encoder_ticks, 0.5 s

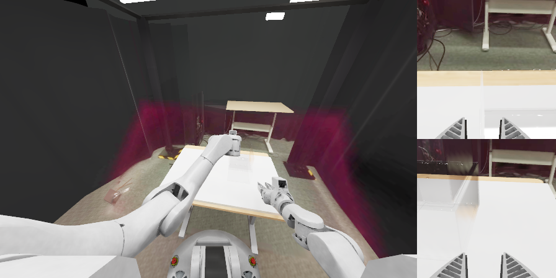R joints -105 -10 5 -137 17 -42 -10, 348 -279 94, 86 -5 -50, -7 -100 -1, 34. L joints 37 -11 34 -83 -42 56 49, 558 -122 187, 77 -15 -62, -20 -98 0, 33. Base. Camera -117 27 664, 87 0 -50, 0 -100 0
851,1936,2101,489,2238,1576,1929,34,2468,1924,2438,1109,1566,2686,2609,33,0,0,2048

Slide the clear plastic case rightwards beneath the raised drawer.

851,1936,2101,489,2238,1576,1929,36,2500,1926,2433,1014,1557,2727,2653,34,0,0,2048
